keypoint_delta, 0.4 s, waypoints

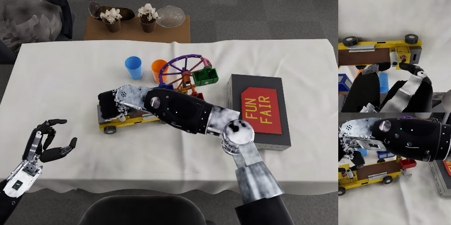R -148 635 284, -8 96 27, -98 -3 -18, 17, tips 28 23 142, 16 62 140, 2 26 75, -14 30 76, -32 34 79. L -287 613 222, 88 -2 47, -38 -61 69, 49, tips -16 13 142, -6 85 138, 6 33 70, 22 35 69, 39 39 69. Camera 772, 0 91 42, 100 0 0

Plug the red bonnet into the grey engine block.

R515469485489503501470491506t500499500i500501500m500500500 L529497505496500508495530506t500499500i500501500
